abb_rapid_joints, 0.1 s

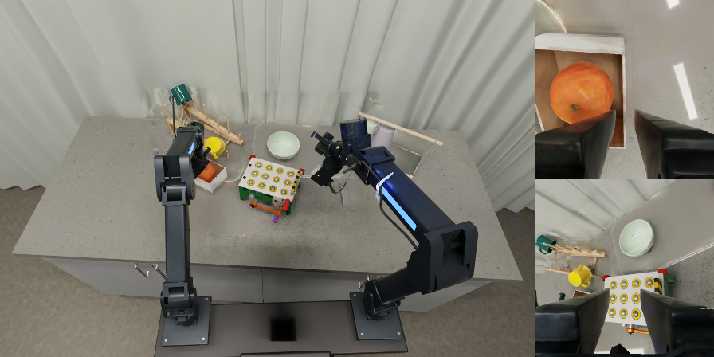R joints 14 83 68 -26 -5 -133, 406 -138 366, 70 27 -67, -26 -77 -58, 30. L joints 2 151 123 -56 -8 -55, 514 297 92, 8 14 -99, -84 55 1, 18. Camera -164 44 1059, 56 -2 -83, -3 -100 0
T_ROB_R: MoveAbsJ [14.2,82.6,67.5,-26.0,-4.8,-132.9], vmax, fine, tool0;
T_ROB_R: g_MoveTo 29.8;
T_ROB_L: MoveAbsJ [1.8,151.1,122.9,-56.1,-7.8,-55.1], vmax, fine, tool0;
T_ROB_L: g_MoveTo 17.7;

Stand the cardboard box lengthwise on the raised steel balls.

T_ROB_R: MoveAbsJ [14.2,82.6,67.5,-26.0,-4.9,-132.9], vmax, fine, tool0;
T_ROB_R: g_MoveTo 30.2;
T_ROB_L: MoveAbsJ [2.1,152.3,121.7,-53.0,-7.8,-54.6], vmax, fine, tool0;
T_ROB_L: g_MoveTo 17.3;
